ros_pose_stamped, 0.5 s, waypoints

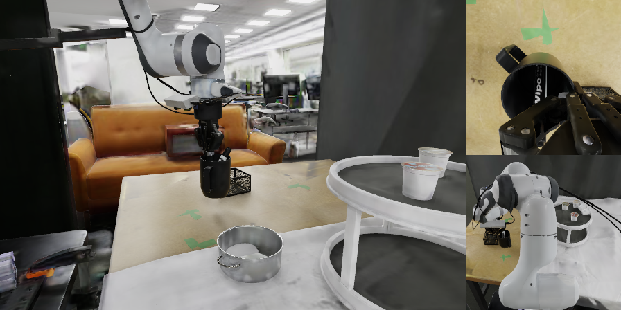R 480 379 130, -2 0 -100, -26 97 1, 5. Camera 320 -398 331, 28 93 -23, 96 -28 0
pose: {position: {x: 0.4795, y: 0.3792, z: 0.1302}, orientation: {x: 0.132, y: -0.991, z: -0.003, w: 0.008}}
gripper: {position: 0.0048}

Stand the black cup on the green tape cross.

pose: {position: {x: 0.4225, y: 0.3612, z: 0.0913}, orientation: {x: 0.117, y: -0.993, z: 0.003, w: 0.000}}
gripper: {position: 0.0001}
